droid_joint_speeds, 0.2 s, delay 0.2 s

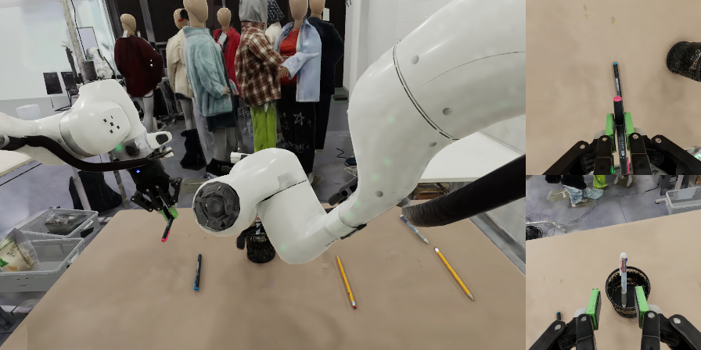R joints 22 2 28 -126 -84 138 121, 497 7 183, 84 -2 -54, -7 -99 -8, 36. L joints -14 -6 -3 -125 -17 124 -14, 500 209 171, 2 -26 -97, 11 -96 26, 9. Camera -148 -82 579, 90 7 -43, 5 -100 -7

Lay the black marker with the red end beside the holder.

[-0.10, -0.33, -0.24, -0.33, 1.04, 0.91, -0.92, 0.55, -0.14, -0.05, -0.06, -0.14, -0.38, 0.18, 0.11, 1.00]
